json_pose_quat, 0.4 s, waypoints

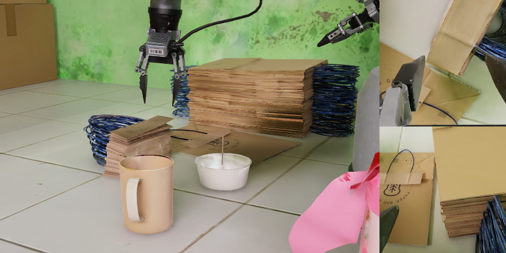R 308 -210 236, 81 14 -57, 17 -99 0, 101. L 473 181 135, 7 4 -100, 80 60 8, 58. Camera -311 948 341, 65 -72 -23, -74 -67 0
{"right": {"position": [0.308, -0.210, 0.236], "rotation": [0.038, -0.883, -0.076, -0.462], "gripper": 0.101}, "left": {"position": [0.473, 0.181, 0.135], "rotation": [0.021, 0.449, 0.893, 0.035], "gripper": 0.058}}

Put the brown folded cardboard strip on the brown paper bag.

{"left": {"position": [0.471, 0.211, 0.103], "rotation": [-0.020, 0.642, 0.762, 0.081]}}
